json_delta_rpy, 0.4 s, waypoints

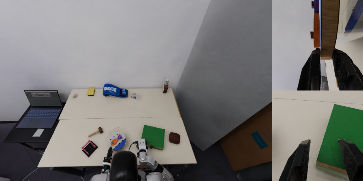R 283 -97 85, 91 0 -42, 4 -100 7, 40. L 228 140 71, 99 -12 0, 0 3 -100, 16. Camera -62 -44 1023, 69 -2 -73, -3 -100 0

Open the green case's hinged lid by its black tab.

{"right": {"position": {"x": -31.4, "y": -43.1, "z": -5.3}, "rotation": {"roll": 1.8, "pitch": -3.9, "yaw": -9.7}}, "left": {"position": {"x": -2.4, "y": -5.9, "z": -5.1}, "rotation": {"roll": -1.3, "pitch": 0.7, "yaw": -0.6}, "grip": 0.00}}
